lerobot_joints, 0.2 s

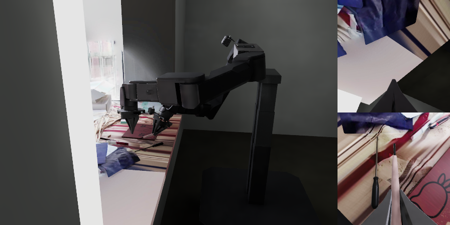R joints -27 -1 49 -89 -17 -12 69, 436 107 57, 47 40 -79, 65 -76 0, 11. L joints 82 -53 -89 75 78 -33 -89, 479 379 182, -4 17 -98, -82 -57 -6, 0. Camera 158 1499 686, 14 -93 -34, -99 -15 0
{"right_j1.pos": -26.7, "right_j2.pos": -0.7, "right_j3.pos": 49.2, "right_j4.pos": -89.0, "right_j5.pos": -16.7, "right_j6.pos": -11.6, "right_j7.pos": 69.2, "right_grip.pos": 11, "left_j1.pos": 81.6, "left_j2.pos": -53.1, "left_j3.pos": -89.1, "left_j4.pos": 74.8, "left_j5.pos": 77.6, "left_j6.pos": -32.6, "left_j7.pos": -88.5, "left_grip.pos": 0}

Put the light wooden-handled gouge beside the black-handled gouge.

{"right_j1.pos": -29.2, "right_j2.pos": -3.7, "right_j3.pos": 51.0, "right_j4.pos": -84.9, "right_j5.pos": -18.6, "right_j6.pos": -7.7, "right_j7.pos": 67.5, "right_grip.pos": 0, "left_j1.pos": 81.6, "left_j2.pos": -53.1, "left_j3.pos": -89.1, "left_j4.pos": 74.8, "left_j5.pos": 77.6, "left_j6.pos": -32.6, "left_j7.pos": -88.5, "left_grip.pos": 0}
